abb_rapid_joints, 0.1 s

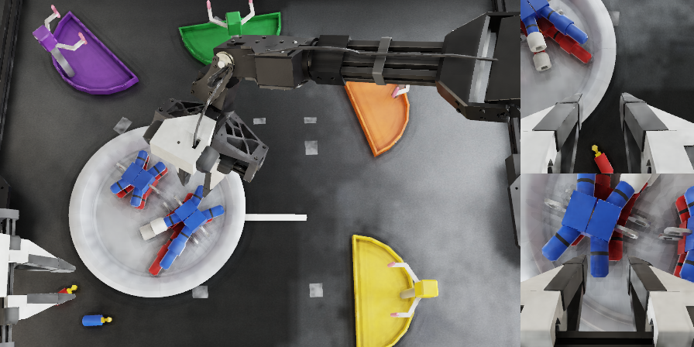R joints -17 41 -16 39 63 -97, 42 91 56, -51 29 -81, 47 88 2, 27. L joints -51 -33 62 47 47 -85, -103 231 149, 6 -66 -75, -100 -9 1, 26. Camera -160 2 802, 28 0 -96, 0 -100 0
T_ROB_R: MoveAbsJ [-17.3,40.6,-16.5,39.1,63.0,-97.0], vmax, fine, tool0;
T_ROB_R: g_MoveTo 27.3;
T_ROB_L: MoveAbsJ [-51.0,-33.4,62.1,47.3,46.8,-85.2], vmax, fine, tool0;
T_ROB_L: g_MoveTo 25.5;

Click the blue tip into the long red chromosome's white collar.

T_ROB_R: MoveAbsJ [-16.9,42.3,-16.5,39.3,62.9,-97.3], vmax, fine, tool0;
T_ROB_R: g_MoveTo 27.1;
T_ROB_L: g_MoveTo 26.3;
